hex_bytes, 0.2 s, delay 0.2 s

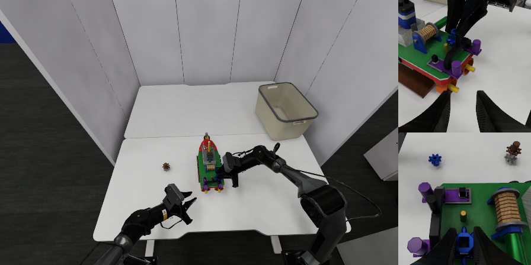R 74 756 383, -74 67 -5, -6 0 100, 18. L -50 729 270, 70 46 54, 60 1 -80, 26. Camera 929, -2 76 65, 100 3 0

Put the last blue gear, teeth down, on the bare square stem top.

7FF8017F1800800800B536FA7338D88EC653A1E608
